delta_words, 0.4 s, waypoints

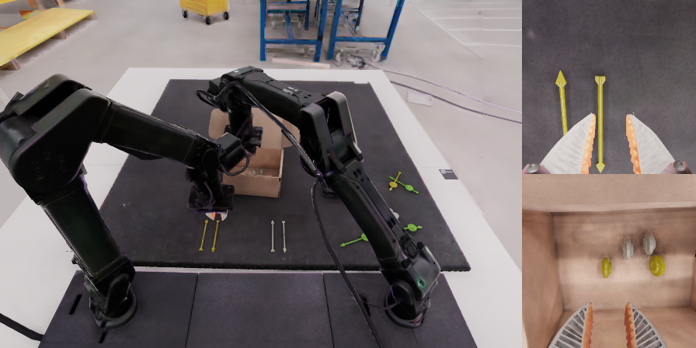R -42 522 619, 4 98 17, 99 -2 -13, 22. L -109 577 447, 5 99 13, 100 -4 -3, 19. Camera 629, 0 69 72, 100 0 0

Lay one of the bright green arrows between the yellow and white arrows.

R right 133 up 4 near 92 tipnear 4 cw 27 tipleft 2 open 1 L right 27 up 50 near 9 tipnear 1 tipright 19 open 1
